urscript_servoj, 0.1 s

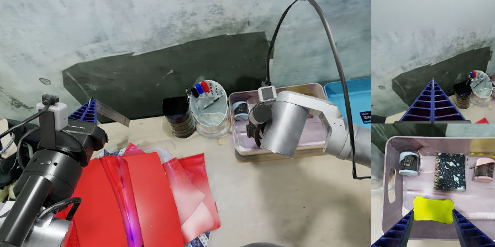R joints -49 -52 45 -101 -41 79 -27, 475 -241 89, 47 -9 -88, -18 -98 0, 66. L joints -31 44 -3 -133 30 64 74, 520 149 396, 91 -36 -21, -40 -90 -19, 2. Camera 134 -53 864, 50 4 -87, -24 -95 -19
servoj([-0.8557, -0.9162, 0.7844, -1.7639, -0.7183, 1.3734, -0.4653]) # right
rq_move(91) # right
servoj([-0.5426, 0.7744, -0.0589, -2.3258, 0.5195, 1.1201, 1.2833]) # left
rq_move(250) # left

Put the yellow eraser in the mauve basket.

servoj([-0.8165, -0.8750, 0.8178, -1.6727, -0.6764, 1.2877, -0.4841]) # right
rq_move(122) # right
rq_move(255) # left
